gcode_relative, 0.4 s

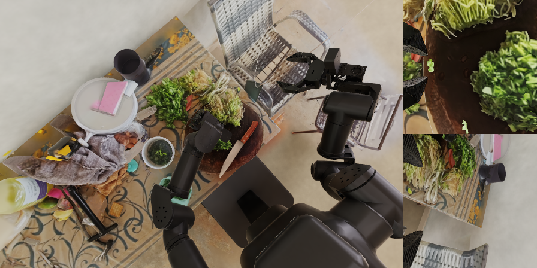R 380 -429 276, 75 34 -56, 40 -92 -2, 95. L 474 -77 63, 30 7 -95, -23 97 -1, 34. Camera 351 -11 1027, 5 -4 -100, -66 -75 0

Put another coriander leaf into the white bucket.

T2 G91 G1 X0.5 Y-0.1 Z-8.4 A0.3 B0.0 C0.2 S26.3
